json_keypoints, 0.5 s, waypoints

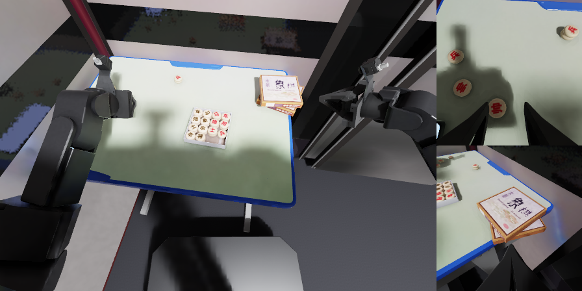R 573 -250 75, 60 67 -43, 74 -67 0, 0. L 598 282 40, 70 -4 -71, -6 -100 0, 41. Base. Camera 217 24 449, 51 0 -86, -1 -100 0
{"right": {"points": [500.6, -330.5, 127.3, 565.6, -243.6, 75.1, 580.5, -257.0, 75.1]}, "left": {"points": [513.8, 287.5, 125.2, 595.9, 251.7, 39.6, 599.8, 313.0, 39.9]}, "base": [0.0, 0.0, 0.000]}

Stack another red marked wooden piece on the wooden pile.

{"right": {"points": [500.5, -330.4, 127.1, 565.7, -243.6, 75.0, 580.5, -257.1, 75.0]}, "left": {"points": [512.7, 292.5, 120.2, 594.0, 257.1, 33.5, 597.4, 319.5, 33.8]}}
